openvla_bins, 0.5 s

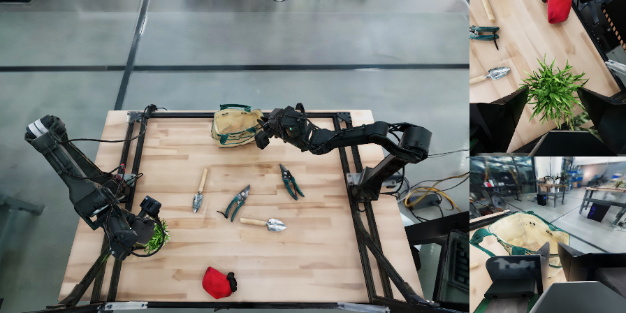R 101 -137 911, -64 -45 62, 71 -64 28, 13. L -271 249 772, 34 55 76, -49 80 -36, 81. Camera 925, -1 -42 -91

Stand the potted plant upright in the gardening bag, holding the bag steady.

129 130 132 128 128 128 38 129 128 128 127 127 127 87
